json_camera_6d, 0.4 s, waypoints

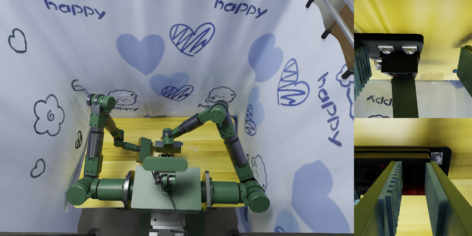R -53 242 1268, -1 60 80, 100 3 -1, 18. L -115 240 1286, 80 32 50, 2 -86 51, 66. Camera 1252, -1 -50 -86
{"right": {"position": [-0.053, 0.242, 1.268], "rotation": [0.031, -0.802, 0.596, 0.999, 0.029, -0.012], "gripper": 0.018}, "left": {"position": [-0.115, 0.240, 1.286], "rotation": [-0.593, 0.399, 0.699, 0.025, -0.859, 0.511], "gripper": 0.066}}

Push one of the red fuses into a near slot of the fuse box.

{"right": {"position": [-0.054, 0.243, 1.268], "rotation": [0.034, -0.802, 0.597, 0.999, 0.032, -0.014], "gripper": 0.031}, "left": {"position": [-0.117, 0.241, 1.288], "rotation": [-0.608, 0.379, 0.698, 0.035, -0.865, 0.500], "gripper": 0.066}}
